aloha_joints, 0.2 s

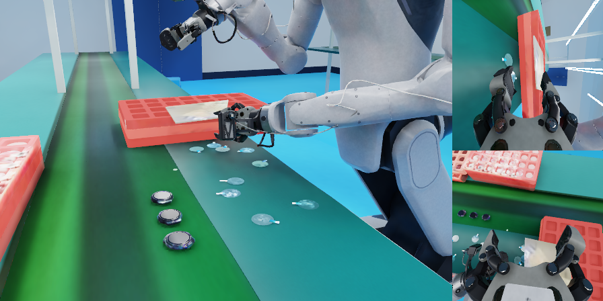R joints -80 -61 89 -133 -65 12 73, 458 -248 300, 82 12 -56, 16 -99 2, 121. L joints 88 -93 -49 -82 22 -2 -9, 343 -161 95, 60 -76 -25, -3 -33 94, 51. Camera 654 769 366, -32 -89 -33, -94 33 0
[1.542, -1.617, -0.854, -1.424, 0.390, -0.043, -0.161, 0.42, -1.394, -1.073, 1.546, -2.325, -1.136, 0.214, 1.278, 1.00]

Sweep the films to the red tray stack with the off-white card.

[1.539, -1.615, -0.812, -1.403, 0.358, -0.054, -0.095, 0.42, -1.394, -1.073, 1.546, -2.325, -1.136, 0.214, 1.278, 1.00]
